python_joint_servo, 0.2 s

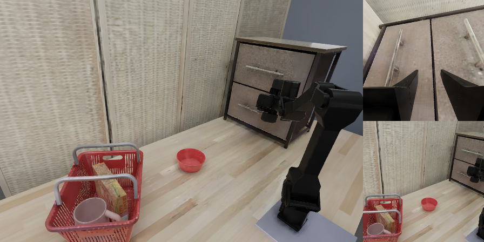R joints -49 89 46 35 -7 -84, 323 -346 239, 73 -67 -13, 1 -18 98, 38. Camera -85 542 536, 67 -59 -45, -64 -77 6
arm.servo_j([-0.861, 1.549, 0.807, 0.612, -0.119, -1.460])
arm.gripper.move(0.038)

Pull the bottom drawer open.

arm.servo_j([-0.888, 1.719, 0.680, 0.915, -0.227, -1.478])
